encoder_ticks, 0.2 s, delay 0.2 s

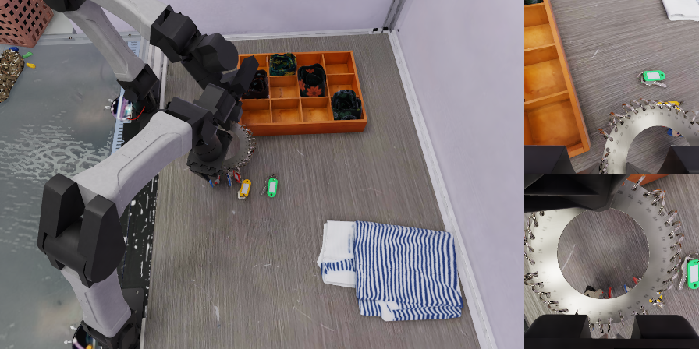R joints 58 110 91 -58 -2 -10, 197 12 88, 8 21 -97, 93 -37 0, 10. L joints -28 70 48 -34 1 -10, 242 162 98, 49 -29 -82, -35 -93 12, 27. Camera 291 -361 832, 3 45 -89, 100 -7 0
2713,3298,3086,1383,2021,1939,10,1728,2841,2597,1662,2065,1934,27

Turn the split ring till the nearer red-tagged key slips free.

2710,3295,3102,1369,2021,1936,12,1728,2841,2597,1662,2065,1934,0
